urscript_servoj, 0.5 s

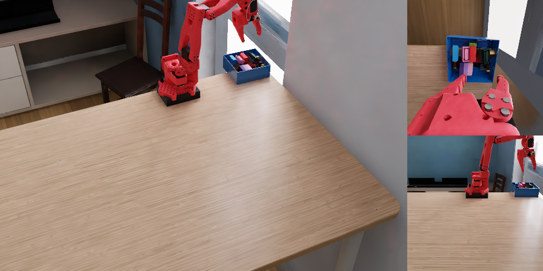R joints -100 12 -24 97 -6, 227 40 120, 8 1 -100, 100 3 8, 45. Camera -429 -1102 857, 32 70 -64, 91 -41 0
servoj([-1.7495, 0.2094, -0.4125, 1.6933, -0.0994])
rq_move(156)

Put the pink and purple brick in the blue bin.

servoj([-1.7969, 0.3677, -0.5933, 1.7557, -0.0981])
rq_move(155)
